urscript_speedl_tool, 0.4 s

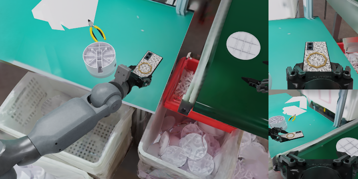R 375 638 410, -50 56 66, 80 2 59, 101. L 39 841 535, 44 56 70, 85 0 -53, 76. Camera 865, 0 88 47, 100 0 0

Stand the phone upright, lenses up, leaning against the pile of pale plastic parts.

speedl(in_tool([0.000, 0.000, 0.000, 0.00, 0.00, 0.00]), a=5) # right
rq_move(0) # right
speedl(in_tool([0.066, 0.003, -0.085, -0.38, 0.20, -0.27]), a=5) # left
rq_move(117) # left
